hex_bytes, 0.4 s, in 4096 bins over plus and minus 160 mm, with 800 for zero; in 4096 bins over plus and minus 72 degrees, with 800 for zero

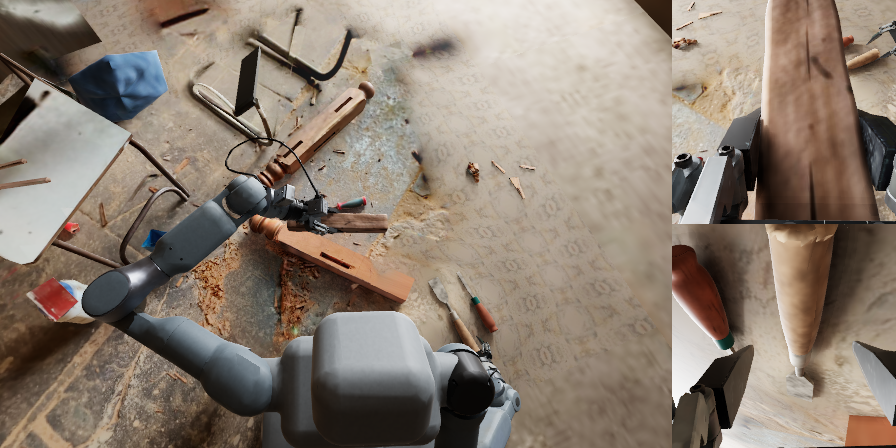R 503 1428 49, 2 80 60, -85 33 -41, 67. L 11 968 360, 79 61 -1, -1 0 -100, 49. Camera 1506, 0 94 35, 100 0 0

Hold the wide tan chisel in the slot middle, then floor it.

7CD8059EC8397FD7DA5B1800800800800800800EE1
